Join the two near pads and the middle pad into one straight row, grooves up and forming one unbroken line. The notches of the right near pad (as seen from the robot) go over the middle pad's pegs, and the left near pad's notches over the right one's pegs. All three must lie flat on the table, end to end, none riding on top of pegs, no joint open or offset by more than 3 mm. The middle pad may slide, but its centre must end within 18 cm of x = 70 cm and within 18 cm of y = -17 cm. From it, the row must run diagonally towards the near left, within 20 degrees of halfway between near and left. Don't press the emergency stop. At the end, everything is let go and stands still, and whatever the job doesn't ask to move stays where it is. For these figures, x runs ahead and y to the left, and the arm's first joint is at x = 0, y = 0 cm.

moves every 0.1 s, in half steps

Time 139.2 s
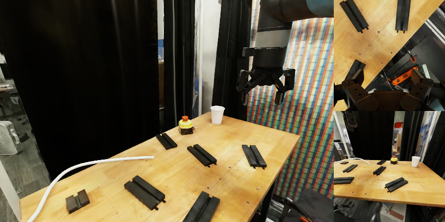C520 R569543367501600503599499490085

R495506510500498500500
R484520539500492500500
R468546578500484500500
R450576614497476500500
R433606634497470500500
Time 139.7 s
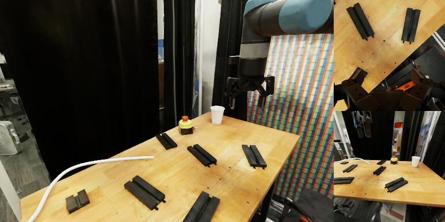C520 R562552383501600503600499500085

R420636641496464501500
R413660636497462500500
R409678623497462500500
R410686604497462500500
R418682580497466500500
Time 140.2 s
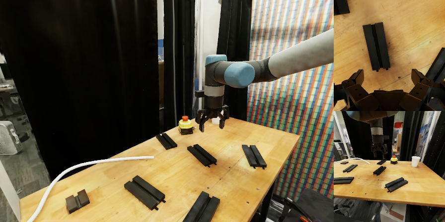C520 R543589411500600501596499529085

R432664556497470500500
R449632536497478500500
R468586518497484500500
R486540505497492500500
R496512498
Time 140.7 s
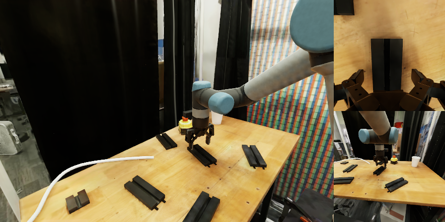C520 R534611418500600500591500542085

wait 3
R500508497
R500514497
R500516500
R500516497
R500516497
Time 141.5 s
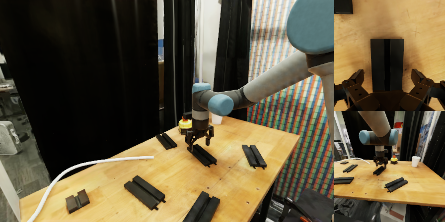C520 R534613418500600500591500542085

R500514497
R500514497
R500512497
R502512496
R500512497
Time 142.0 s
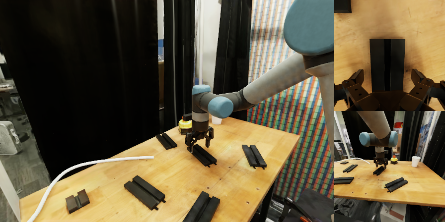C520 R534615418500600500591500542085

R500510497
R500510497
R502510496
R502510496
R502510496
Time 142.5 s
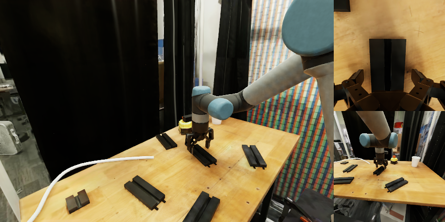C520 R534616418500600500591500543085

R500510497
R500510497
R500510497
R502506496500502500460
R502502496500502500460
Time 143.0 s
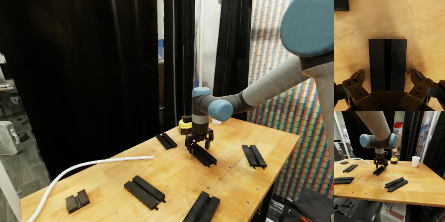C520 R534617418500600500591500542075

R502500496500500500460
R501498499500500500473
R501500499500500500480
R501500499500500500480
R501498499500500500480
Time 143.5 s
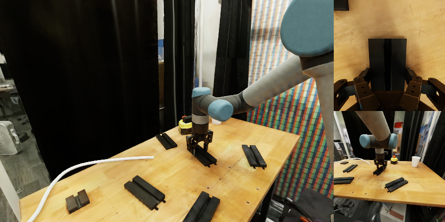C520 R534617418500600500591500542060

hold
R503498506500512500490
R505498512500524500490
R506498516500532500490
R508498515500532500490
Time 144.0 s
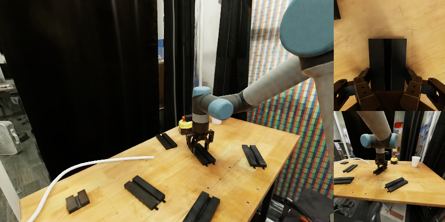C520 R534617419500600500596500529060

R505500512500520500490
R504500510500520500490
R504502510500518500490
R505500512500522500490
R505502512499518499490
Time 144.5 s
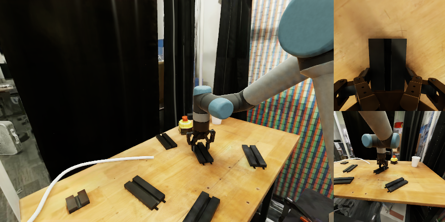C520 R535616421500600500599500514060

R505502512499518499490
R504504510500518500490
R504504510500516500490
R502504509500514500490
R504504507499512499490
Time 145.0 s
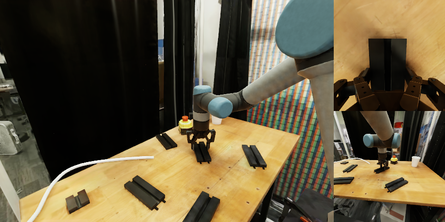C520 R536617423500600500600500501060

R504504507500512500490
R504504507500512500490
R504504507500510500490
R504506504499510499490
R504504507500510500490
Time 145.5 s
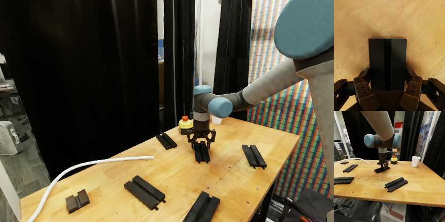C520 R536617424500600500600500493060

R504504507500512500490
R504504507500510500490
R503504506499510499490
R503504506500510500490
R504504507499512501490
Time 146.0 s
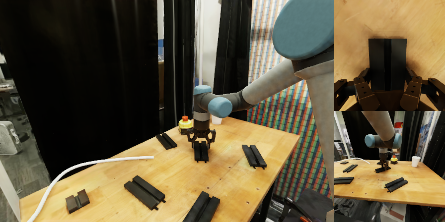C520 R537617426500600500599500485060

R503504506499508501490
R503502503
hold
hold
hold
R501502501500500500525
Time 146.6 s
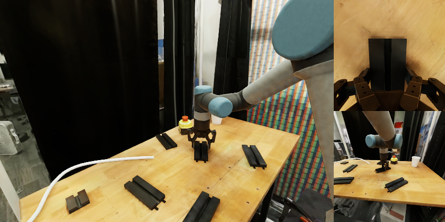C520 R537617426500600500598500482060

R501502501500500500525
R500502500500500500525
R500502500500500500516
hold
hold
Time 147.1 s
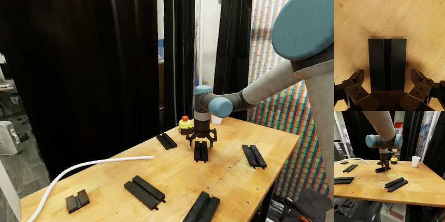C520 R537618426500600500598500482085

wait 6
R500488500
R500476500
R500466500
R499462501
R499460501
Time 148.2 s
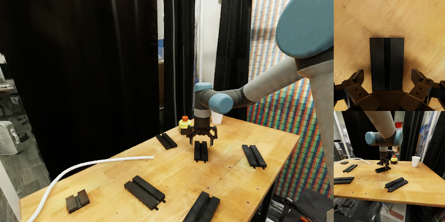C520 R537613426500600499598500482085

R500470503
R500482503
R498490504
R497490503
R499490501
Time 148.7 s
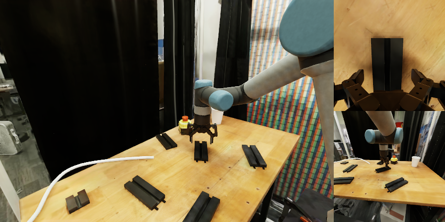C520 R537611426500600500598500482085

R500494500
R500496500
hold
hold
R528498501
R603496500
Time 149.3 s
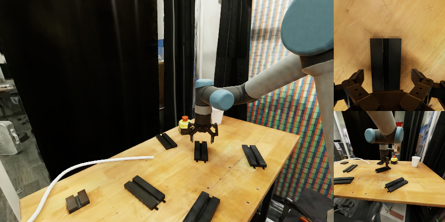C520 R540610426500600500598500482085

R695496488
R752498462
R755504435
R712508423
R637510437
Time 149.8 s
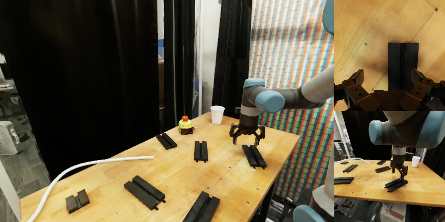C520 R590610415500600500598500482085

R561506469
R515502492
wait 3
R500508500
R500514500
R501518499
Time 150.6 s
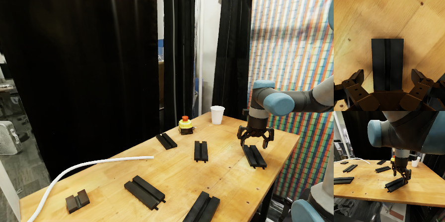C520 R595612413500600500598500482085

R500518497
R500516497
R499516499
R500516497
R500516497
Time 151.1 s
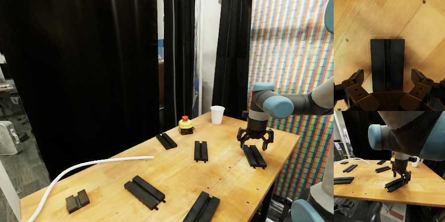C520 R595614413500600501598500482085

R500514497
R499512499
R500512497
R499512496
R499512496
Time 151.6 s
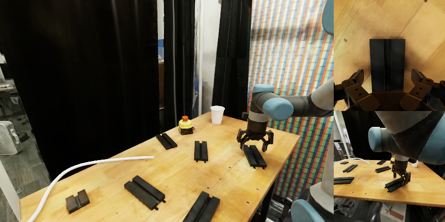C520 R595616413500600501598500482085

R500512497
R500512497
R500512497
R500510497
R500510497
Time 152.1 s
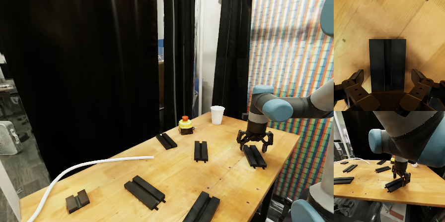C520 R595617413500600501598500482085

R500510497
R500506497499500499460
R500502497499500499460
R500500497499500499460
R499502499500500500473
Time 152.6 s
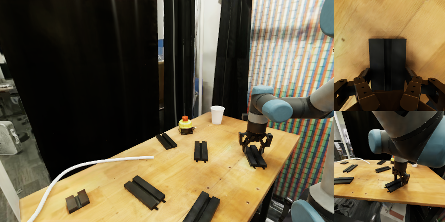C520 R595617413500600500598500482060

R499502499500500500480
R499502499500500500480
R499502499499500501480
hold
R499490499
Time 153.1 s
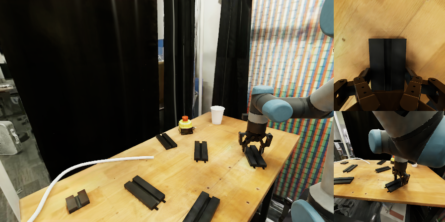C520 R595617413500600500598500482060

R500478500
R500466500
R501466501
R501464501
R500476503
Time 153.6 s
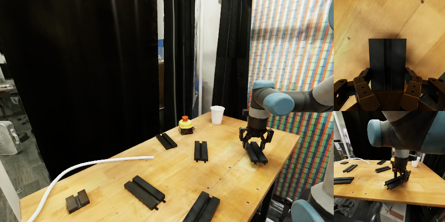C520 R595612412500600499598500482060

R500486503
hold
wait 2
R486498499
R442500493
R383504482
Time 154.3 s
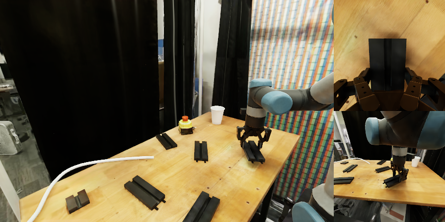C520 R588610412500600500598500482060

R332506464
R300508441
R289508417
R296510402
R322510394
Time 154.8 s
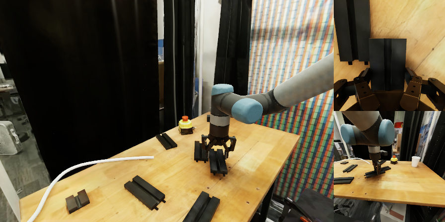C520 R544611395500600500598500482060

R361510407
R412508434
R462506470
R490504492
hold
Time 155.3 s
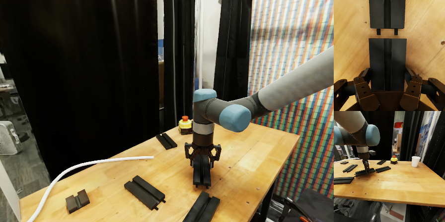C520 R530612385500600500598500483060

hold
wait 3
R501504504
R501508507
R502512509
R502510509
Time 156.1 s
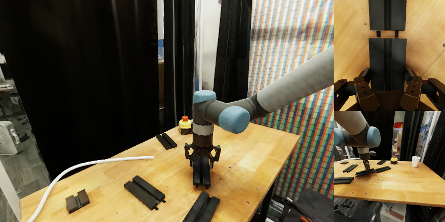C520 R530614386500600500598500482060

R502508509
R503508506
R503508506
R503508506
R504508504
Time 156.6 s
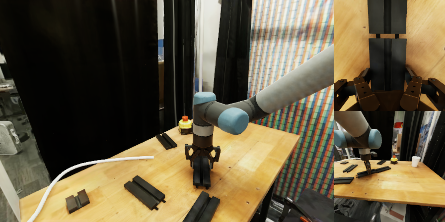C520 R530615387500600500598500482060

R503506503
R503506503
R503506503
R501504501
R501504501
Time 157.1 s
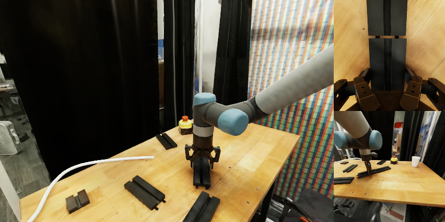C520 R530616388500600500598500482060

R501504501
R501506504
R500506503
R501506501
R503502503
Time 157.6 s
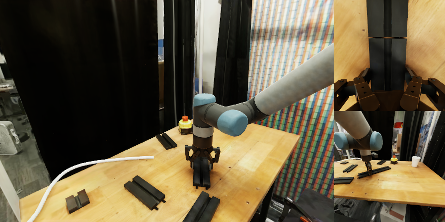C520 R530617389500600500598500482060

R501502504
R501502504
R500502503
hold
hold
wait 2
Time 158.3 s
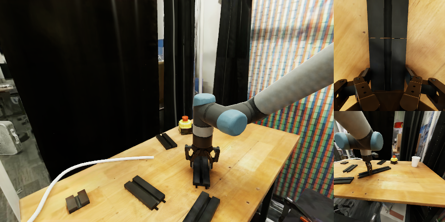C520 R530617389500600500598500482060

R501500499500500500525
R501500499500500500525
R501500499500500500525
R500500500500500500516
hold
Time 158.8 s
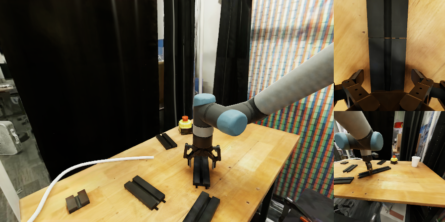C520 R530617389500600500598500482085

hold
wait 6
R500488500
R500476500
R500466500
R500464503
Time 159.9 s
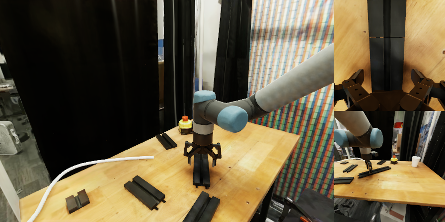C520 R531614389500600500598500482085

R500462503
R500474503
R499486501
R497496503
R499496501
R500496503
R499496501
hold
R496498493
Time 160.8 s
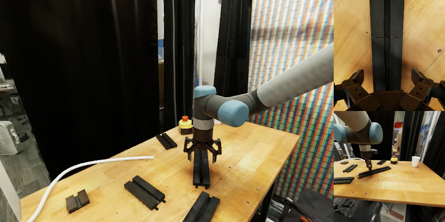C520 R530610389500600500598500482085

R489498473500506500500
R478500444500516500500
R471500412500526500500
R470500390500530500500
R470502375500532500500
